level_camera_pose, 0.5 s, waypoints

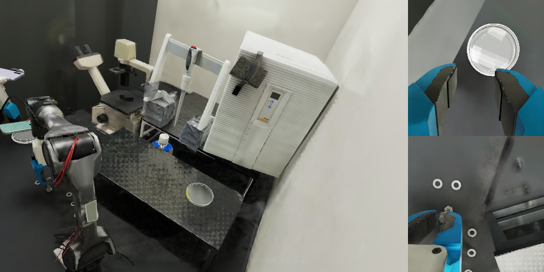R -373 720 594, -9 99 11, 75 0 67, 16. L -636 685 813, -1 95 30, 100 1 -1, 44. Camera 782, 15 54 83, 96 -27 0
R407680398491599511575500567016 L341671453499595530600501499044

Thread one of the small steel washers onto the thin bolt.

R406680399490599512575499567002
